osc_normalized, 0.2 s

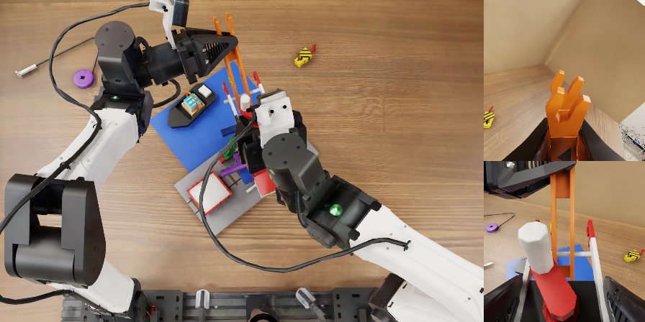R 316 1 255, 86 34 -38, 36 -93 -2, 63. L 437 48 300, 36 -93 0, -75 -29 59, 17. Camera 29 21 890, 31 1 -95, -1 -100 -1

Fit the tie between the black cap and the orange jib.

[-0.005, 0.004, 0.001, 0.001, 0.002, 0.008, 0.50, 0.000, 0.000, 0.000, 0.000, 0.000, 0.000, 0.76]
